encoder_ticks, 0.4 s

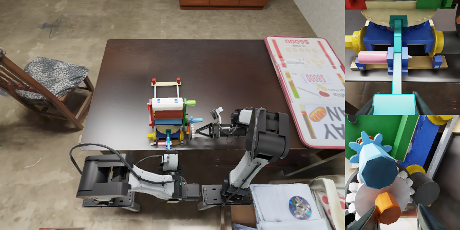R joints -13 105 49 -54 -72 -45, 261 -147 92, 11 95 -29, 36 -31 -88, 37. L joints -91 101 48 -42 -63 -96, 147 -3 73, 89 3 -45, 4 -100 0, 29. Camera -98 -2 843, 51 -2 -86, -2 -100 2
1901,3239,2604,1430,1230,1541,37,1017,3202,2595,1565,1331,953,29

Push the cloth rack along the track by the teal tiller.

1776,3314,2711,1086,1287,1212,38,1027,3196,2588,1584,1330,973,0
